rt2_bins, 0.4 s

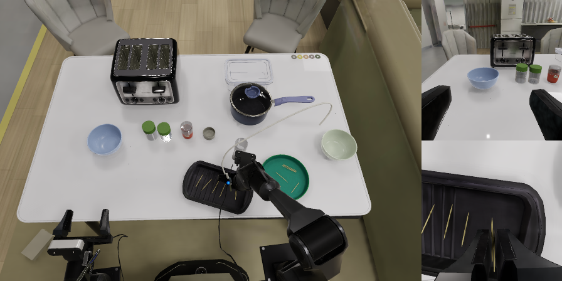R 289 -163 57, 16 8 -98, -21 -97 -11, 3. L 186 296 185, 100 -1 -7, -1 -100 -5, 82. Camera 5 -46 975, 45 -3 -89, -6 -100 1

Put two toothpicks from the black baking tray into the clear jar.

0 147 119 149 129 81 150 255 128 128 128 128 128 128 0
